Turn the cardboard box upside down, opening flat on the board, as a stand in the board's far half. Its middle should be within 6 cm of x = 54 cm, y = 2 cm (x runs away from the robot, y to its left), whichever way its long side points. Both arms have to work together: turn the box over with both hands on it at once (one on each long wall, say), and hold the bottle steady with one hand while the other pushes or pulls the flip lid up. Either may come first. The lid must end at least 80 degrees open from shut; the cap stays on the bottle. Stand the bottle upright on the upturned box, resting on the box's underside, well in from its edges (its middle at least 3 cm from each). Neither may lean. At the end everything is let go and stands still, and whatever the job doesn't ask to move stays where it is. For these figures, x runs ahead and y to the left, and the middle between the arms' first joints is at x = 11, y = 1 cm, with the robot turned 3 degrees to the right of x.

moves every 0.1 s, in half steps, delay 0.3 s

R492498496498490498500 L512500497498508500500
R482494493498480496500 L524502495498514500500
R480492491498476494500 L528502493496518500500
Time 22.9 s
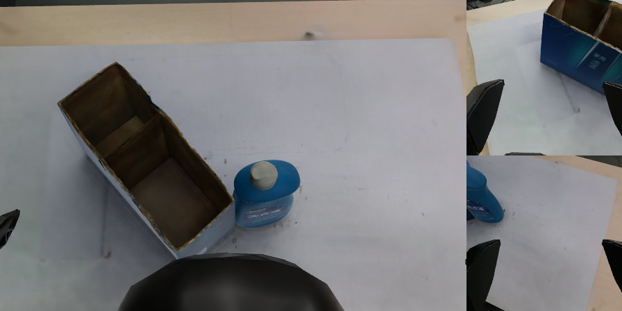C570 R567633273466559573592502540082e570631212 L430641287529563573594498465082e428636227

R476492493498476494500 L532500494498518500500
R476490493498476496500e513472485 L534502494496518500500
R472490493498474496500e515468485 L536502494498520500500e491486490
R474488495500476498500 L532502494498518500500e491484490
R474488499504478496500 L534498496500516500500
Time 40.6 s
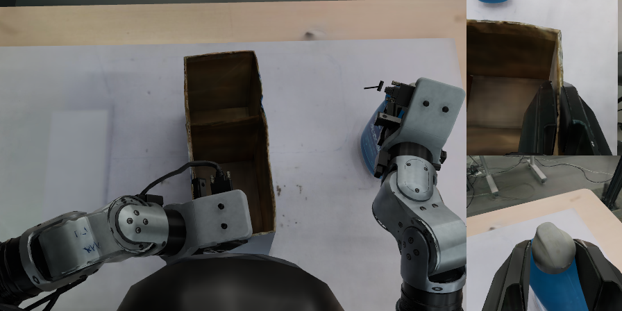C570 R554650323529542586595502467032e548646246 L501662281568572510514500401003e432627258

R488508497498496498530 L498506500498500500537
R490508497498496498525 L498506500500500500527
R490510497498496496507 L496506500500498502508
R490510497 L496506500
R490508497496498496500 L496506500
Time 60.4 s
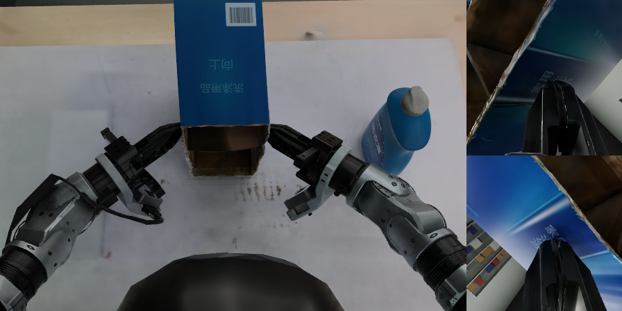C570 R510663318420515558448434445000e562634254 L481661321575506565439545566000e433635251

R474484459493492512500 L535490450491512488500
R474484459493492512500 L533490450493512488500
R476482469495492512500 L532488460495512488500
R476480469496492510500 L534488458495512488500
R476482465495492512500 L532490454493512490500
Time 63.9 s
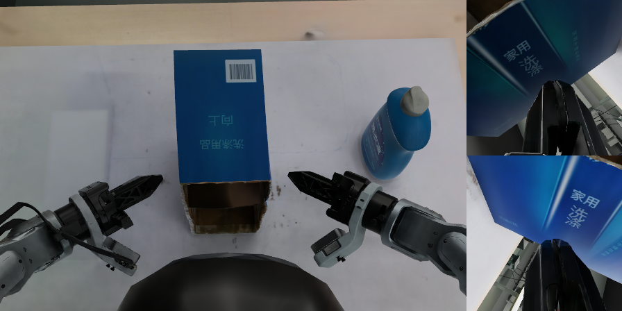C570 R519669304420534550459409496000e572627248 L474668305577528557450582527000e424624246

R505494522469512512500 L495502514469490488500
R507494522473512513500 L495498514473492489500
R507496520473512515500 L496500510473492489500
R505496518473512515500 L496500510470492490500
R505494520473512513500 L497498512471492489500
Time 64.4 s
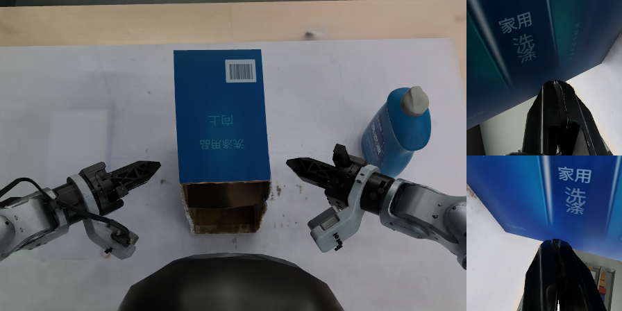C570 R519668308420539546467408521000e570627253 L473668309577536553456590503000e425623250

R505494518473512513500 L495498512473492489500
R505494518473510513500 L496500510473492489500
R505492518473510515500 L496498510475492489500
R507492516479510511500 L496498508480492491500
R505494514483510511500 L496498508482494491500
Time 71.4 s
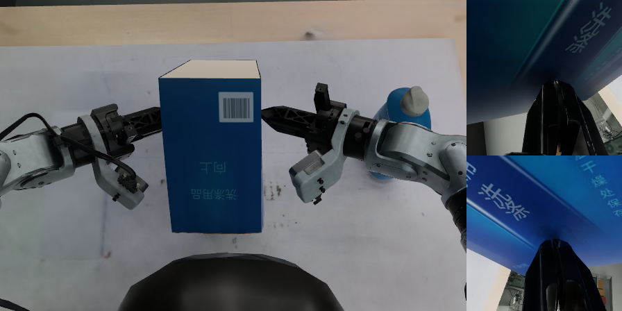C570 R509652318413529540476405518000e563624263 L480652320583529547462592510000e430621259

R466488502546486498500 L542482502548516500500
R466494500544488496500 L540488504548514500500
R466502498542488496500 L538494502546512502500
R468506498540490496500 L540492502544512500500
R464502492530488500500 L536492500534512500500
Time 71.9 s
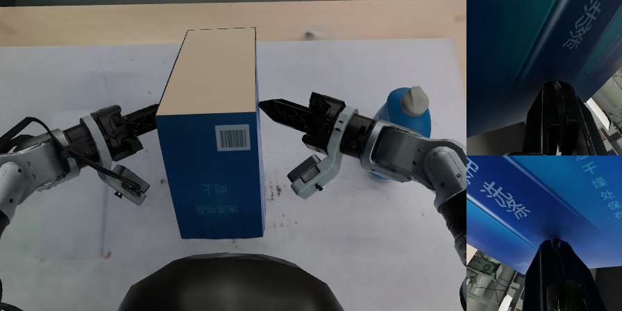C570 R509652321414523546467407485000e562626262 L480653323582522552454580539000e431624258

R466504490524490499500 L538494496530512498500
R466506490522490499500 L538496494528512497500
R466506490522490499500 L538498494526510499500
R468506490520490501500 L538496494524512499500
R469504488518490501500 L538496492522512497500
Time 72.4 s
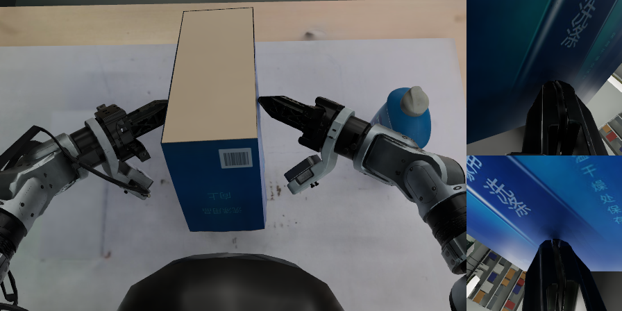C570 R509654324416517551460416463000e561628262 L480655326581514557449565556000e433628258

R469504488516492501500 L539496490520512497500
R469504488514492501500 L539496490518510497500
R469502488512492503500 L539496490516510497500
R469502488510490503500 L539496488516512497500
R469502486510490503500 L537496488514512497500
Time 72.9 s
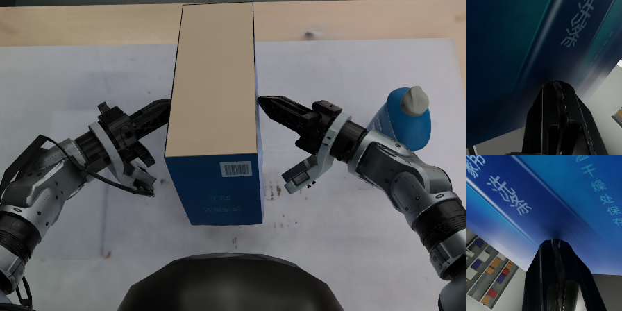C570 R509657326417513555456424452000e559631261 L480657328579509560445555563000e435632258

R469502486510490503500 L537496488514512499500
R469498486510490503500 L539496488512512499500
R469498486510490503500 L539498486512512499500
R471500487510492503500 L539498486512512499500
R469502486512492503500 L539500486512512499500
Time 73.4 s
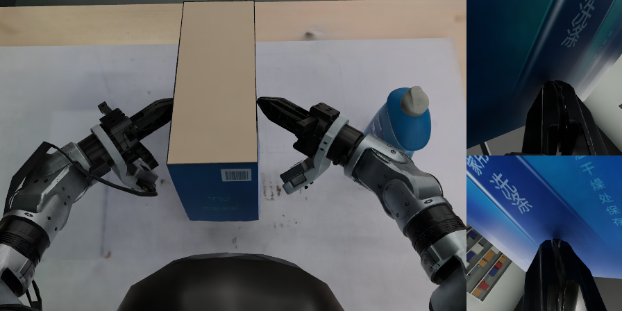C570 R509659326418511557454429448000e557632261 L480658328578506563443548566000e437634258

R471502487512492501500 L539500486514512499500
R469502486512490501500 L539502484514512499500
R469500486512490501500 L539502484514512501500e515504511
R469500486510490501500 L539500484512512501500e513500511
R469498486508490502500 L541496484508514496500
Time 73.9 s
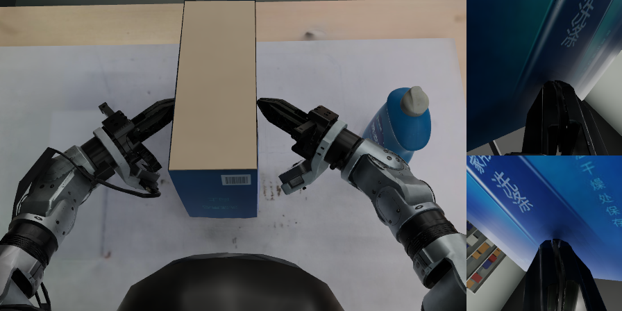C570 R509661327420509559451434443000e555634261 L480660329576503565440542568000e439636258

R467496484504488504500 L537492486506514494500
R469496484502490504500e496496508 L539488488504514494500
R469496484500490502500 L541486488504514494500
R469494484500490506500 L541486488504514494500
R469490486500490506500 L541486488504514494500
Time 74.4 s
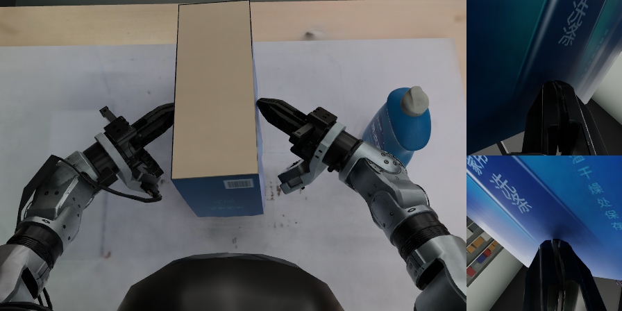C570 R509662327420508560450438440000e554634261 L480662328576502565439538570000e440636258

R469488488502490506500 L541486488504514494500
R469488488502488506500 L541486488504514494500
R472496491504490496500 L545490488506514502500
R472504491505490486500 L547494488506514508500
R474514491505490478500 L551502487507516512500
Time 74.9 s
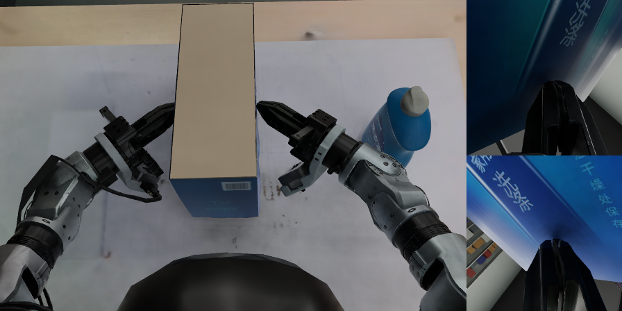C570 R509662326420509560449438441000e555634261 L480662328576502565439538570000e440636259

R472516491507488476500 L551508487507518514500
R472516491507486478500 L547512488507516514500
R472516491507488480500 L549516488505516512500
R472514491507488486500 L549516484506516508500
R470512490506488492500e481496515 L547516484504516504500
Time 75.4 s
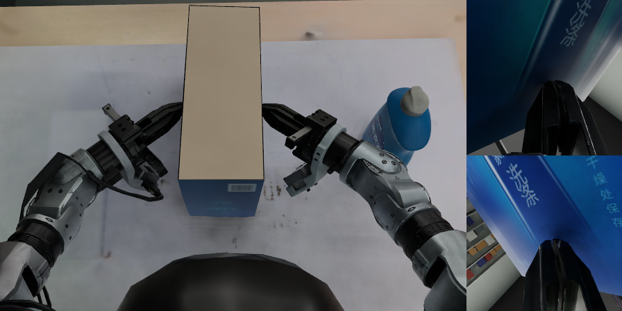C570 R510666327422519560440446440000e555633262 L481663329575508565436531570000e440636259

R468500492506488500500e483496515 L543508484504516500500e519500515
R468498490502490504500 L543504482502518498500e515498515
R480500493500496504500 L533504482500514498500
R490504496498498500500 L521508485498508500500
R496506498 L519508487496508502500
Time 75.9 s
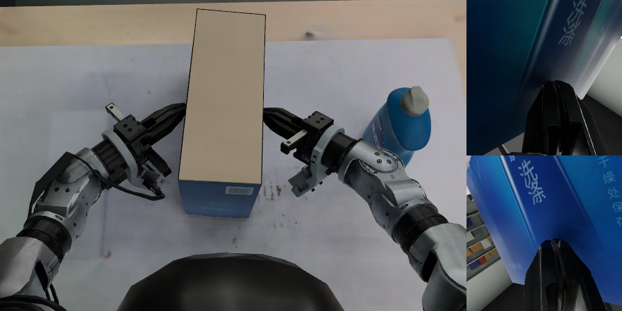C570 R510670327424526559436455437000e554632263 L482666330574511566434524571000e442636261

R503502490496500504500 L513506481496508500500
R513500483496500506500 L505504472496508498500
R519492481496502510500 L498498470496506496500
R527490485497504510500 L487494475
R527490485493506516500 L491490482496502496500
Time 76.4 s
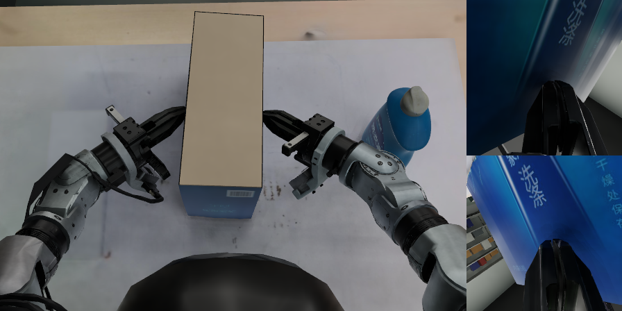C570 R511670327423526559436455438000e554632263 L482667329575512565434525571000e442635261

R523490483489508521500 L495490484492500494500
R525488485487510523500 L495488486490498492500
R525490487483514529500 L499486490491496490500
R525490487480516533500 L502486494489496487500
R527492489480518537500 L504484496489496487500
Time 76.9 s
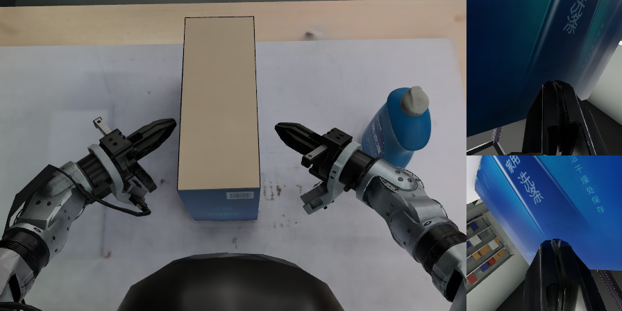C570 R516670321423522560440444443000e560632259 L478666324576513564436530570000e436633257

R526490491480518537500 L504486498487496489500
R526490491480518539500 L506484498487496489500
R525492489480518539500 L508484498487494487500
R527492489480518537500 L508482500487494487500
R529494489478518537500 L508482500487494487500
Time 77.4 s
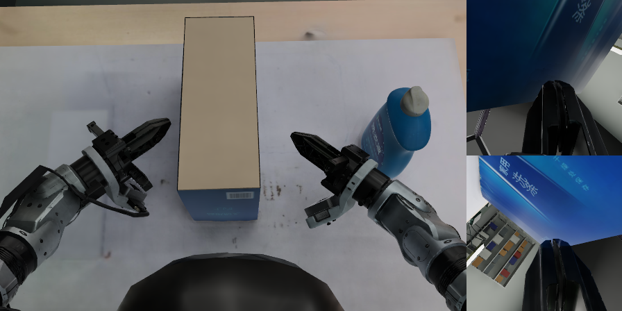C570 R521669318426512566451422460000e563633253 L476664323574513566435541564000e433630256

R526494491478518537514 L508484500487496489500
R526494491480518539506 L508482502487496487500
R527494489480518539500 L508482502487494487500
R529496489480518539500 L508480502487494487500
R527496489480518539505 L510478503487494489500
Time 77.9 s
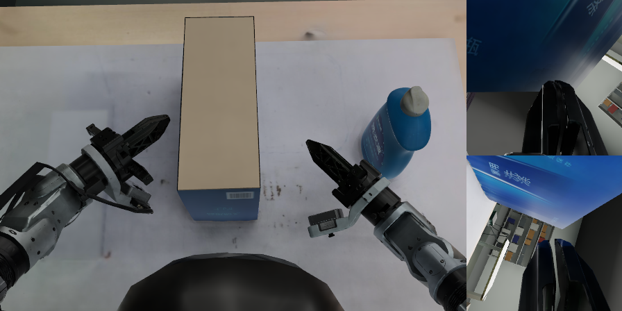C570 R526669315433504574471406480005e565635248 L476661324571515569436553555000e430628255

R527496489480518539506 L508478502487494489500
R527498487480516539512 L510478503487496487500
R527498487480516539510 L510478503487496487500
R529498489480518537515 L510478504489494489500
R529500487480518539510 L510478503489494489500
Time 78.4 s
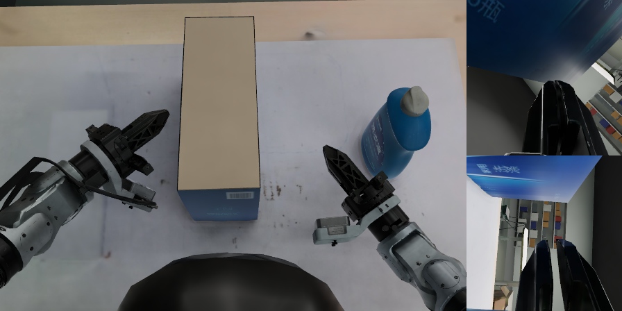C570 R531669312444499583498400497008e567636243 L476658324568517571438564544000e429625254

R529500487480516539516 L510478503487494487500
R529502487480516539512 L508476502487496487500
R527502487480516539518 L508476502487496487500
R529502487478516539512 L510476503489496489500
R527502485480516541518 L510478503487494489500
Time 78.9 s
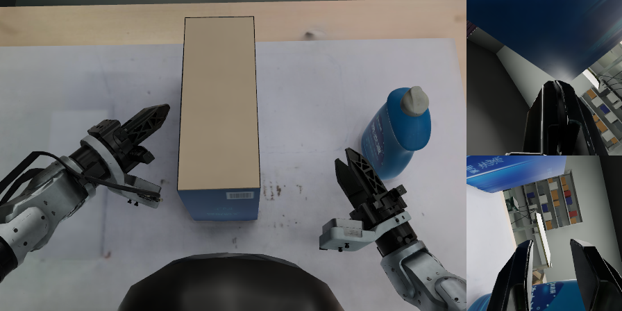C570 R536669309455497589527404510031e568637238 L476655325566520573441574533000e427623254

R527502485480516541513 L510478503487494489500
R529504485480516541515 L510476503487494489500
R527504485482514541509 L510476503489496487500
R529506485482516541513 L510476503489496487500
R529508485482516541509 L510478503489494487500
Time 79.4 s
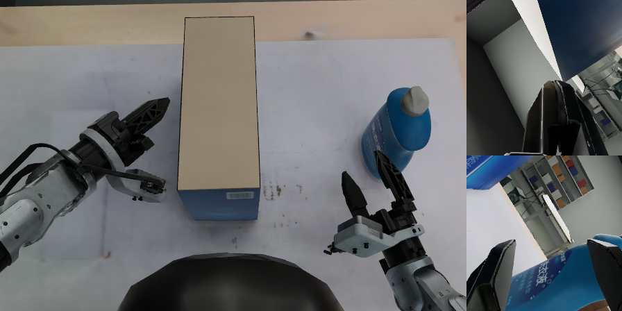C570 R541669306466499594552417518057e568637234 L477652325563523574445581522000e427621254

R529508487482516541510 L510478503487494489500
R525506487484514539507 L510478503489496489500
R516506491489510527500 L508482502492498494500
R514506491489510527500 L508484500494498494500
R516508491489510527500 L508482502492498494500
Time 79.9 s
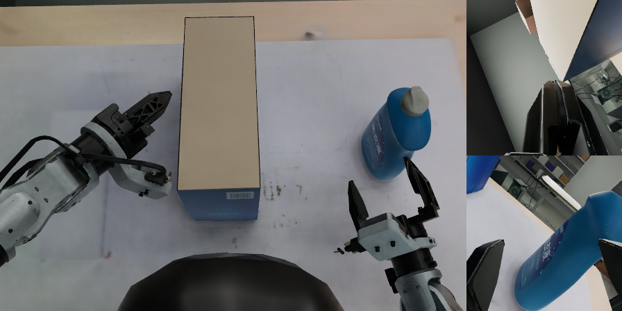C570 R547670304478504598578441520077e569637230 L478649326561526575453588508000e426620254

R516510491489510527500 L508482502492498492500
R514508493491508526500 L508482502494498494500
R514510491491508526500 L508484500494498494500
R516512491491508524500 L508484502496498494500
R516512491491508520500 L506484502496498494500
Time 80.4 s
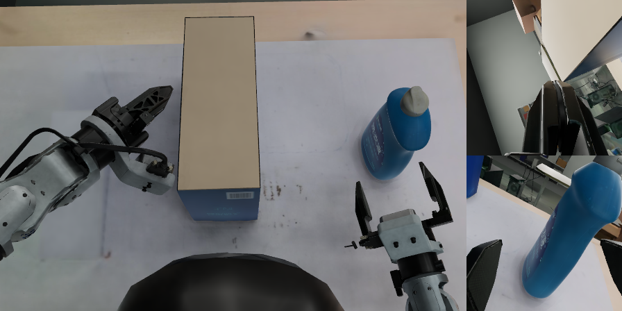C570 R551670303484507598590459517079e569637228 L478647326561529574457590500000e426619254

R514512493491508518500 L506484502496498496500
R512510493493506516500 L506484500498498496500
R508508494493506516500 L506486502498498496500
R508508494495504514500 L504486502
R508510494493504514500 L506488502498500498500
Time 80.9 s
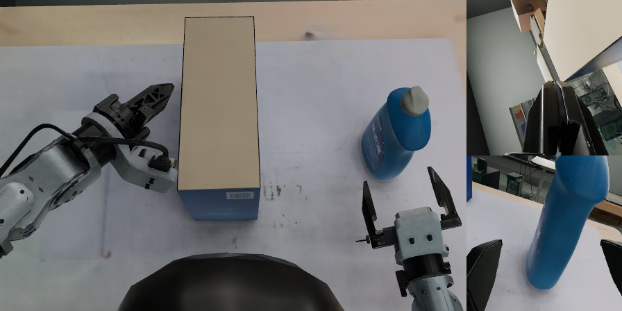C570 R553671303489511599596474514079e568637227 L479646326560530574461592494000e426618254

R510512493493504514500 L506486502498500496500
R508510492496504510500e493506488 L506488502
R508510494496504510500 L506490500498500498500
R508510494495506512500 L506488500498500498500
R512512495493506512500 L506486500498500496500
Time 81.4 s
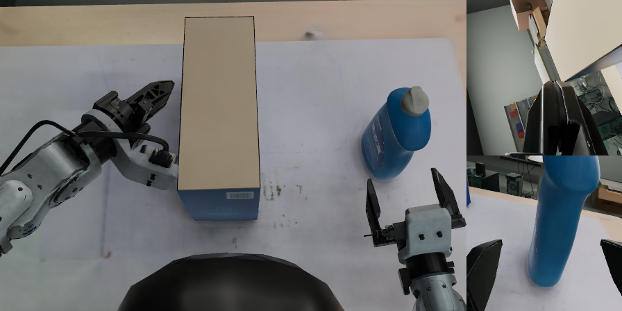C570 R555672303490512599598485511079e568638227 L479645327560531574463593491000e426618254

R510514495493506514500 L506486502
R510514495493504512500 L506486502500500496500
R508512494494504510500 L506488502
R506510494496502506500 L506488500
R502508494 L506490500
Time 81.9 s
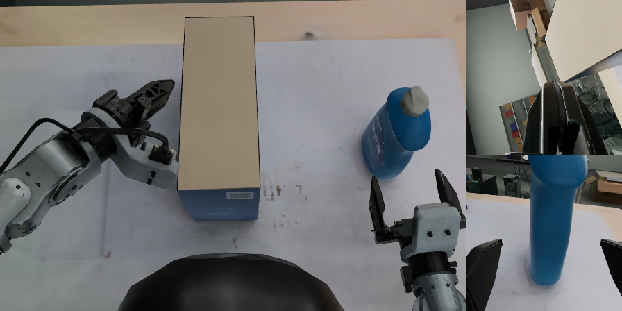C570 R556673304493513599599494508079e567639226 L479644327560532574466593487000e426618254

R500506494 L506490500
R500504494 L504490502
R500504494 L504492502
R500504494 L504492502
R500504494 L504492502
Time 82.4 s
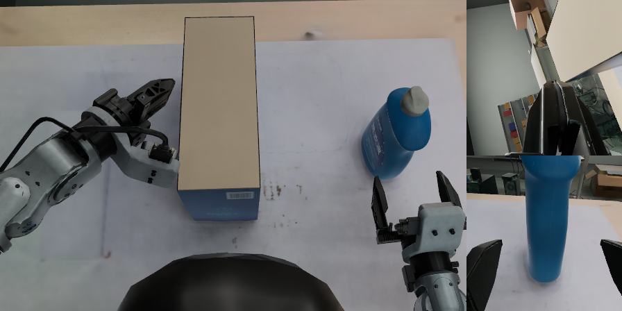C570 R557673304494515599600497507079e567639226 L479644327560532573467593486000e426618254

R500504494 L504492502
R500504494 L504492502
R500504494 L504492502
R500504494 L504492502
R500504494 L504492500
R500504494 L504496500
R498502496 L504498500
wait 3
R497502510498498500500
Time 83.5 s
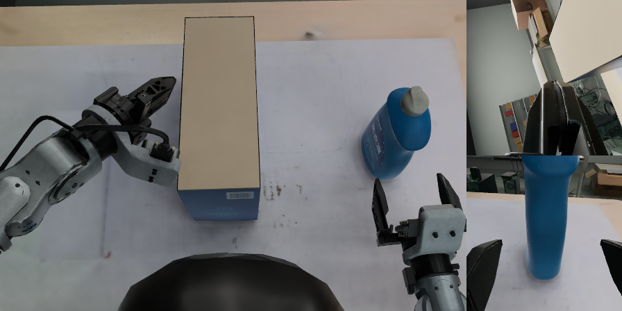C570 R558674303494515599600498507079e566639226 L480643327560531574467594487000e426618255

R497504522498496500500
R498508532496494502500
R502512532494494502500
R503510528494496500500
R503510528
R500510530
R500510532
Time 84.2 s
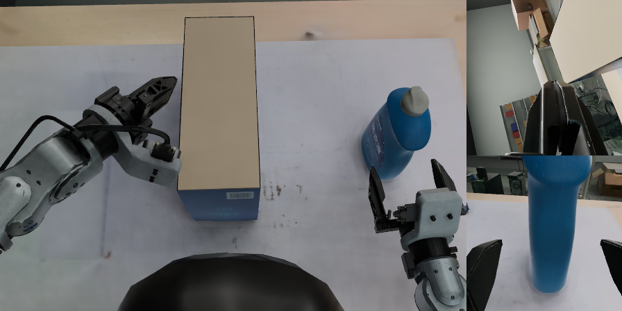C570 R556674308490516598599498511079e566639229 L480643327560531573467594488000e426618255

R502510532
R503508526
R503508526
R501508528
R500506530
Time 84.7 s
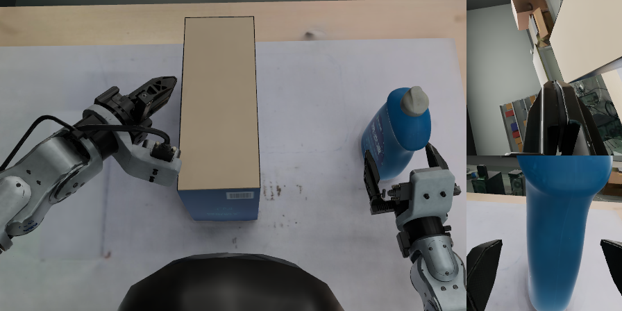C570 R556675315489517598599498512079e563641236 L480643327560531574467594488000e426618255

R503504518500500500460
R506502508500500500460
R504500504500500500460
R502496504502502500460
R502496504502502500460
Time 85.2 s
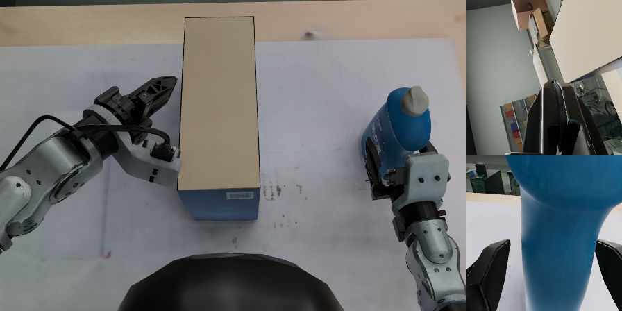C570 R555677320489518598599498512057e561642241 L480643327560531574467594488000e426618255

R500496504502500500460
R500496504500500500460
R500486504 L500494500492498496500
R500476504 L500490500488496491500
R500470506 L500488498487496489500
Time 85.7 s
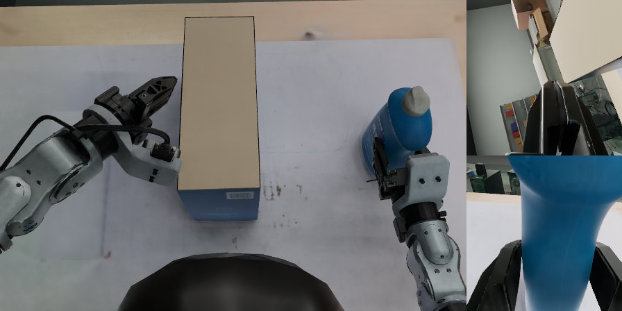C570 R555677320489518598599498512046e561642241 L480643327560531574467594488000e426618255

R496466508 L500490498488498491500
R498468508 L500490498490498492500
R498470506 L500490500490498492500
R498472506 L498492500490496494500
R500474506 L498492500492498494500
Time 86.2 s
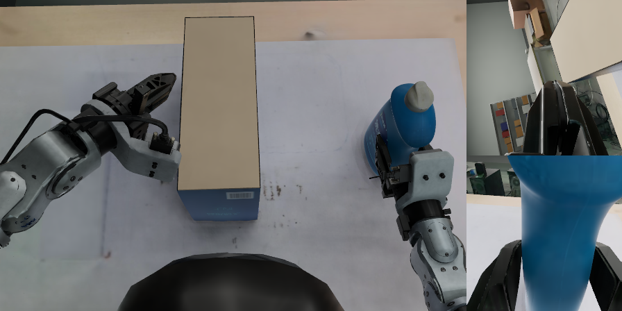C570 R556674319489519598599498512046e564640239 L480641327560533572471594481000e426617255

R502474506 L496494500492498494500
R502476506 L498492500494498494500
R502480506e500500496 L496494502496496498500
R502480508e500500496 L496496502496498498500
R504476508 L498496500496498498500
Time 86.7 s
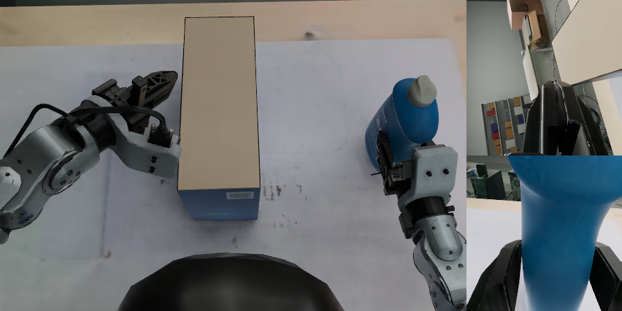C570 R555670319488519597599499512046e566638237 L480640327561535571476594475000e426617255

R500476508506496498490 L498496498496500496500
R502478506506498498490 L496496500496498496500
R504478506 L496496500
R504476506 L496496502496498498500
R504476508 L496496502494498498500
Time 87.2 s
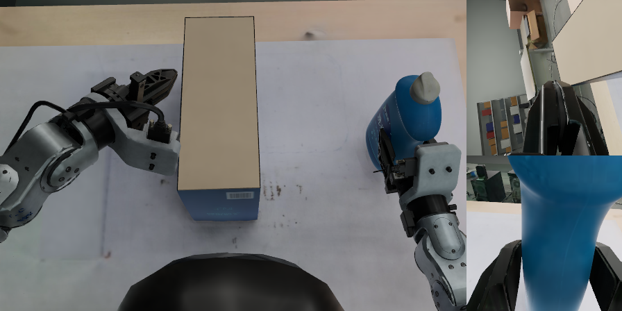C570 R555669319489519597599500512046e567638236 L480639327561535571478594472000e426616255

R504478506504498498490 L496496502494498498500
R504478506 L496496500496498496500
R504478506 L496496500496498496500
R504478506 L496496500
R504476506 L496498500496498498500
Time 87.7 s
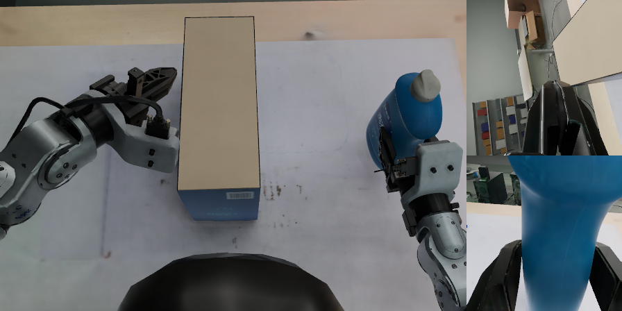C570 R555667319488519597599499513046e568637236 L480639327562536570480593470000e426616255

R506480506 L496498500
R504482508 L496498500
R506486508 L496498500
R506486508
R504484508
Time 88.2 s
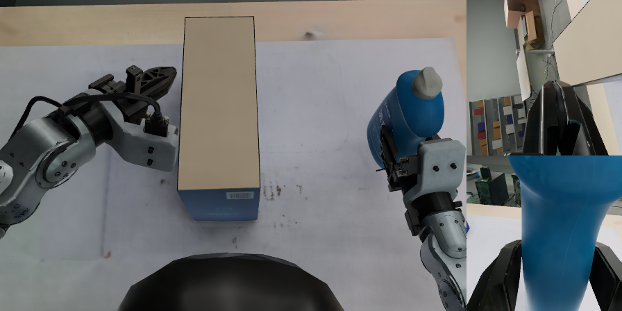C570 R555665319487519597599499514046e569636236 L480638327562536570481593468000e426616255

R504486508
R504486508
R504484508
R504484508
R504484508
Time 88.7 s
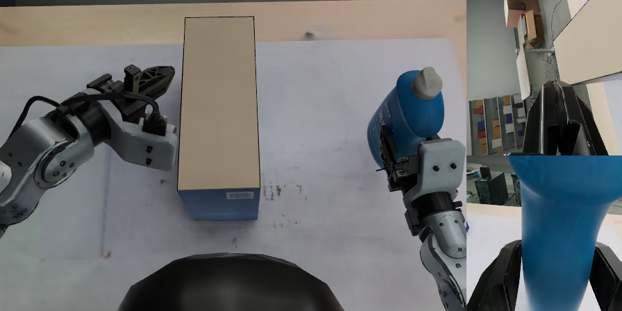C570 R555665319487519597599499514046e569636236 L480638327561537570482593468000e426616255

R504484508
R504484508
R504484508
R504484508
R504488506
R502492504
R502494502
R502496502
R502496502
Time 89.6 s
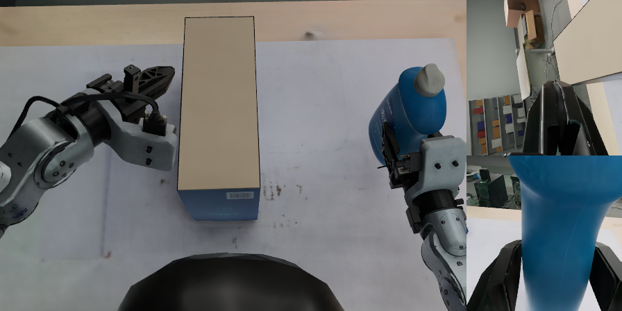C570 R555664320487518598599499513046e569636236 L480638327561537570482593468000e426616255

R502496502
R500496502
R500496502
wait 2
R498486500500498500490 L500496500496498496500
R496474500500496500490 L500494500492498494500
R494468500 L500490500488498493500
R492472500498494502490 L500490500488498493500
R494470498498494502490 L500488502490498492500
R494470498 L498490504490498492500
R490470497498494500490 L498488504490498492500
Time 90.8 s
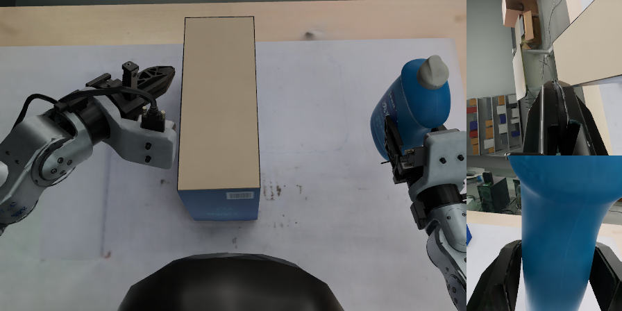C570 R555659320485517597599498515046e571634236 L480637327562538569485592463000e426615255

R486472497500492500490 L498486502490498492500
R486472497500492500490 L500486502490498492500
R486472497498492502490 L498486502490496492500
R486472497498492500490 L498488504488496491500
R486472497498492500490 L498488502488498491500
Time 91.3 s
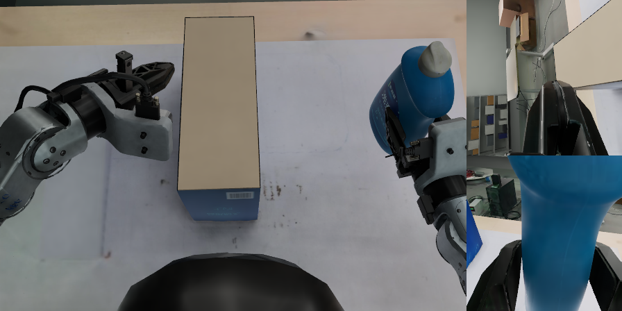C570 R553652320480517597598498520046e574629235 L480635326564539566491589456000e426615256

R486474499500492500490 L500488502490498492500
R486474499500492502490 L498488502490498492500
R482474499500490502490 L498486504490498492500
R480472499500490500490 L498486504488498491500
R478472501500490500490 L498486504489496489500
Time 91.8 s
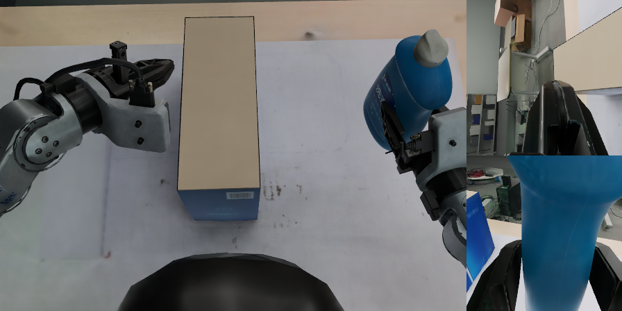C570 R550646320474518595596498526046e577626236 L480633326565541564497586448000e426614256

R478472501500490500490 L498486502489496489500
R480472501500490500490 L500486502489498489500
R488478499500492500490e500500502 L498488502492498494500
R484480499500492500490e500502502 L498488504492498494500
R482480501500492500490 L500488502490498492500
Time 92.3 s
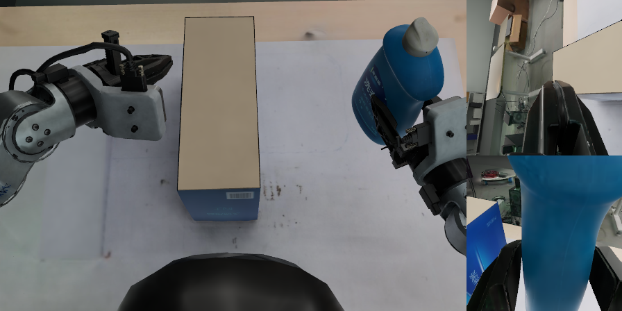C570 R545640320467518593594499534046e578623237 L480631326567542561503581441000e426613256

R476480501500490498490 L498486502489498489500
R476478501500490500490 L498486502489498489500
R474478499500488500490 L498486502489498489500
R474480499500488500490 L498484502489498489500
R474482499500490500490 L500486502487498489500
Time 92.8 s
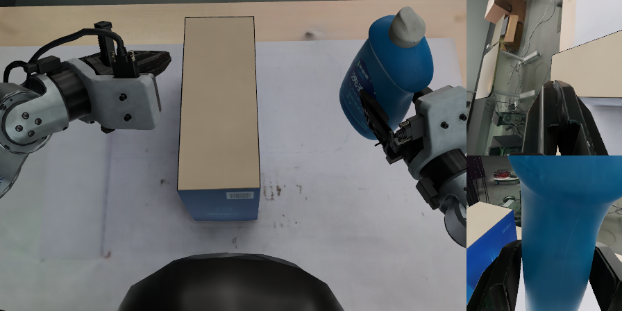C570 R540636320460518590591499541046e578622238 L480629326569543559509576435000e426612257

R472486499500490500490 L500484502489498489500
R470490498498490500490 L500486502489498489500
R470490498498490500490 L498486502489498489500
R470490498498488500490 L498484502487498487500
R470492498498488500490 L500486502487498487500
